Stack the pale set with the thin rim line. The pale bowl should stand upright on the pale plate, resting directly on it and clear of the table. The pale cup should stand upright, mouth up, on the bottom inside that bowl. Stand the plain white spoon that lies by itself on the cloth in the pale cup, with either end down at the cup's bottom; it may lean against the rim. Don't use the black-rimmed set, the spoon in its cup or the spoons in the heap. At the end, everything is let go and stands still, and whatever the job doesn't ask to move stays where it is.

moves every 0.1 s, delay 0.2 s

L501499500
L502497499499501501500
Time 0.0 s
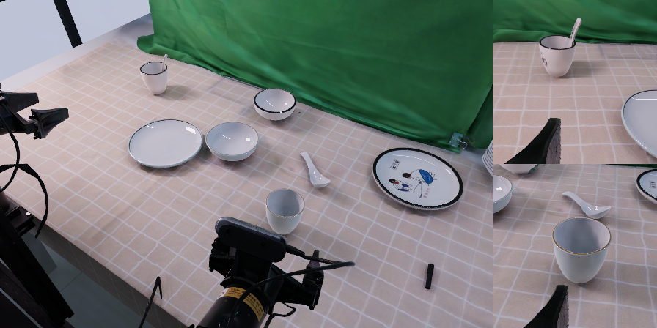C544 R514614336540534585591498458099 L401609416559519578580493441100

L504494499498503502500
L507489498496504504500
L511486498494506505500
L514484498493507507500
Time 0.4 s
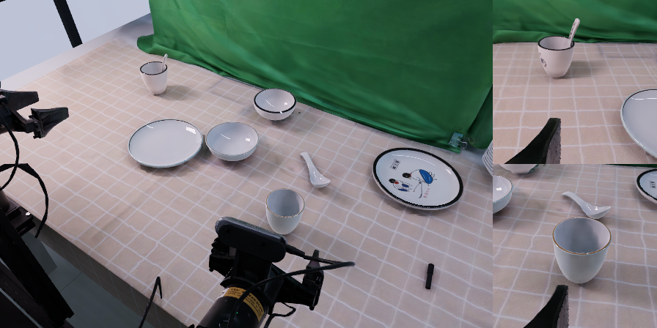C544 R514614336540534585591498458099 L402608416560520578580494440100

L517482499492509508500
L521480501492510510500
L525480502492511511500
L529480504492511513500
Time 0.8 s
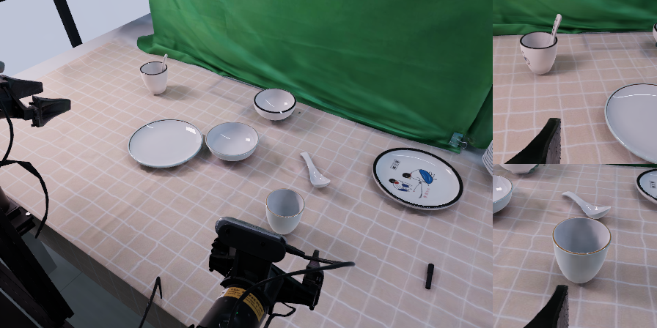C544 R514614336540534585591498458099 L406602416564530571575495434100

L533481506491511514500
L538483507492511515500
L543487508492511516500
L548491509493510516500
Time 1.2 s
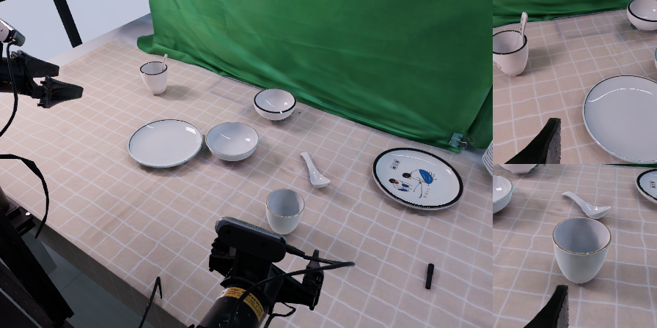C544 R514614336540534585591498458099 L416595417567545559566498425100

L552495508493510517500
L557500506493510517500
L559506505495510518500
L562512502496509518500
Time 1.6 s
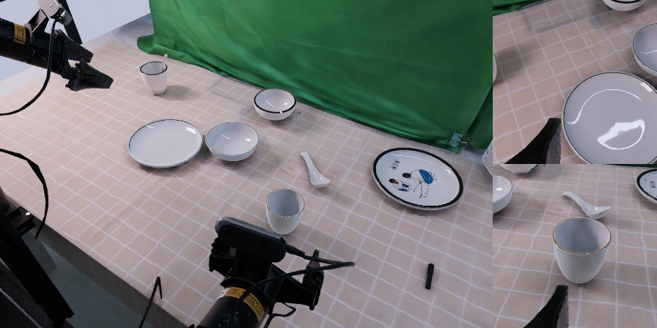C544 R514614336540534585591498458099 L432591420564561546556504417100

L563518498498509518500
L562522494499508517500
L560526490500508516500
L557531487501507516500
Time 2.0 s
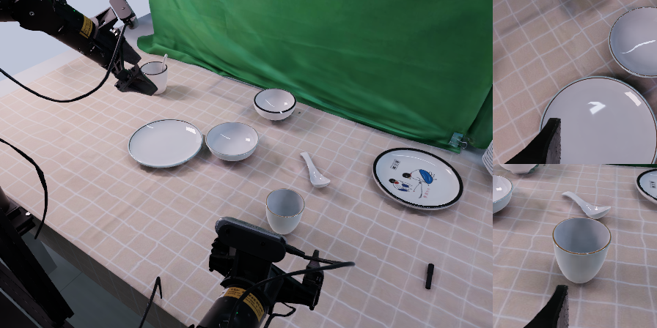C544 R514614336540534585591498458099 L454596421555576536544510411100

L554533484502506515500
L549535482503505514500
L544535481503505513500
L538534481503504512500
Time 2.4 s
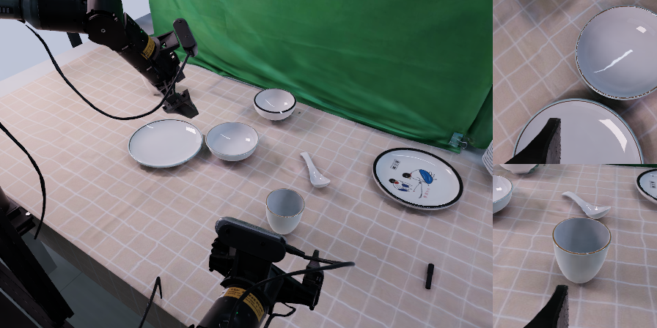C544 R514614336540534585591498458099 L473607416544584532533518407100

L532531482503504510500
L526528483504503508500
L520523485503502507500
L514517488503501505500
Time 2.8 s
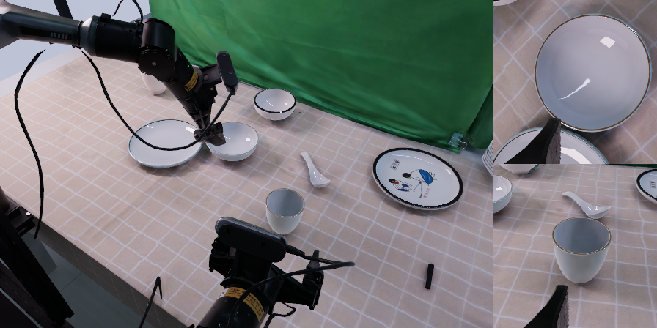C544 R514614336540534585591498458099 L486618410535588533525525406100

L508511493502500504500
L503505496
L501501499
L500500499
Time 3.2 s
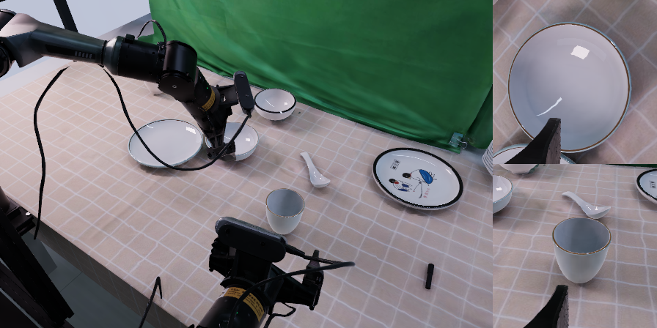C544 R514614336540534585591498458099 L491624407531589534521529407100

hold
hold
hold
hold
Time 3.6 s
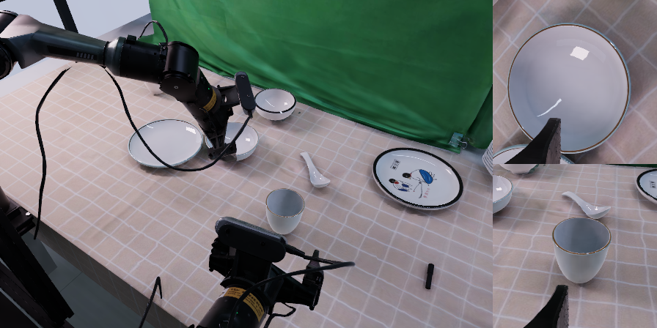C544 R514614336540534585591498458099 L491624407531589534521529407100

hold
L503514504500500500460
L506528509500500499460
L509536512500501499461
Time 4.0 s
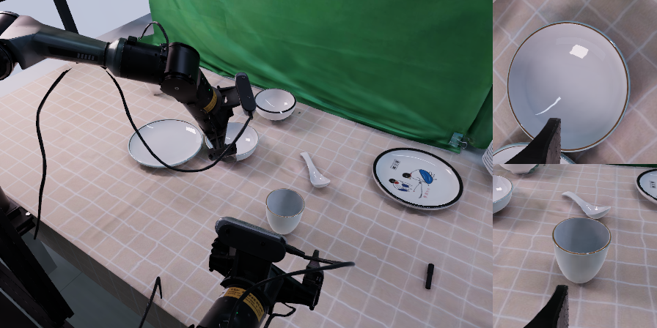C544 R514614336540534585591498458099 L491625406530589535521529407093

L509537513500501499480
L508532513500500500492
L506525512
L505518509
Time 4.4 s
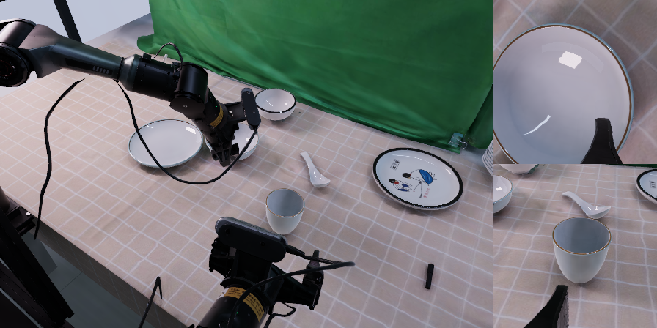C544 R514614336540534585591498458099 L494635408530589535520530407047

L505513508
L505510508
L505509508
L505508508
